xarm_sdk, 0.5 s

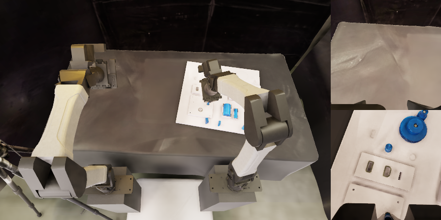R 355 -183 40, 45 -4 -89, 6 -100 7, 10. L 333 248 212, 72 0 -69, 0 -100 0, 73. Camera -145 14 821, 51 0 -86, -1 -100 -1
right.set_servo_cartesian([354.6, -182.8, 39.6, 175.4, -26.5, 5.2])
right.set_gripper_position(112)
left.set_servo_cartesian([333.4, 247.8, 212.4, 179.8, -46.2, 0.3])
left.set_gripper_position(840)

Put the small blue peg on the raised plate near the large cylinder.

right.set_servo_cartesian([344.8, -186.7, 32.8, 179.4, -31.3, 3.6])
right.set_gripper_position(0)
left.set_servo_cartesian([333.4, 247.8, 212.3, 179.8, -46.1, 0.3])
